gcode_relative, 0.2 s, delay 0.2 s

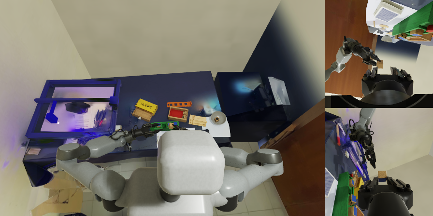R 439 -42 195, 57 81 13, 19 -28 94, 28. L 438 42 189, 26 -97 2, 94 25 -21, 45. Camera -87 24 1347, 50 0 -86, -1 -100 -1

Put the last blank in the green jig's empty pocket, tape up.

T1 G91 G1 X9.6 Y8.3 Z-9.9 A-14.4 B-1.3 C2.0 S0.0
T2 G91 G1 X-0.5 Y18.8 Z-2.1 A-3.1 B10.9 C6.4 S45.5
